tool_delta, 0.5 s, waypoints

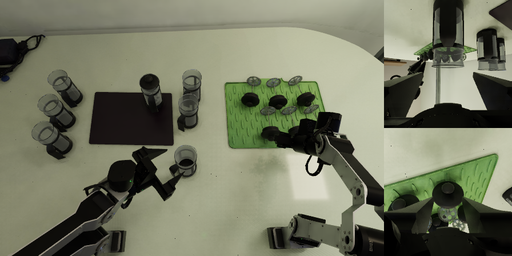R 302 773 313, -28 84 46, -93 -35 7, 47. L -66 702 214, 71 43 56, -62 0 79, 87. Camera 867, -1 91 42, 100 1 0

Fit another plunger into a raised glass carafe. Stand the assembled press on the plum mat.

R500499560500500500501 L568500587500499501501
